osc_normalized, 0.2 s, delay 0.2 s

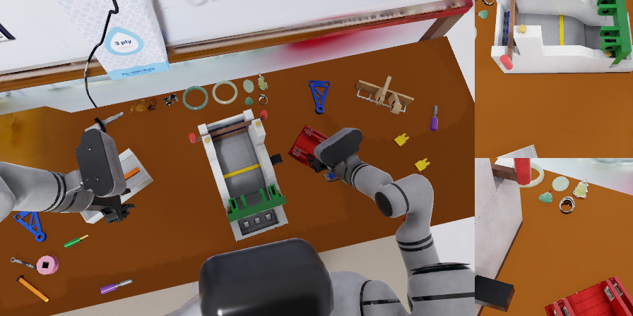R 317 -252 59, 52 13 -84, 36 -93 8, 37. L 267 196 266, 3 -26 -97, -99 -10 0, 27. Camera 118 7 975, 25 -6 -97, -22 -97 0

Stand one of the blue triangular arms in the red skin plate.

[0.015, -0.067, 0.005, 0.128, -0.192, -0.195, -0.16, 0.000, 0.000, 0.000, 0.000, 0.000, 0.000, 0.18]
